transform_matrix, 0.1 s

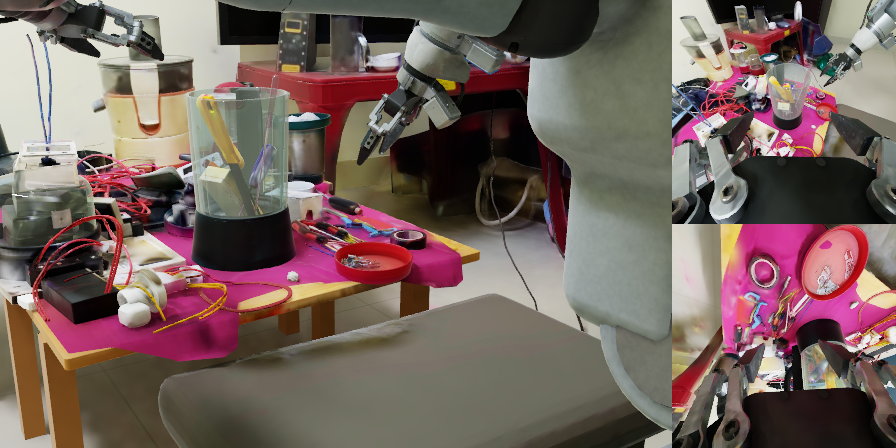R 561 -28 153, 45 25 -86, -52 85 -2, 77. L 546 338 319, 45 -76 -47, -86 -51 0, 101. Camera -410 625 398, 82 -50 -29, -52 -85 0
right matrix: -0.727 -0.523 0.445 0.561 -0.457 0.852 0.254 -0.028 -0.513 -0.019 -0.858 0.153; gripper: 0.077
left matrix: 0.234 -0.862 0.450 0.546 -0.403 -0.508 -0.762 0.338 0.885 -0.003 -0.466 0.319; gripper: 0.101

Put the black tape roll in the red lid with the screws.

right matrix: -0.723 -0.582 0.372 0.557 -0.527 0.813 0.246 -0.049 -0.446 -0.018 -0.895 0.125; gripper: 0.078
left matrix: 0.235 -0.862 0.450 0.546 -0.403 -0.507 -0.762 0.338 0.885 -0.002 -0.466 0.319
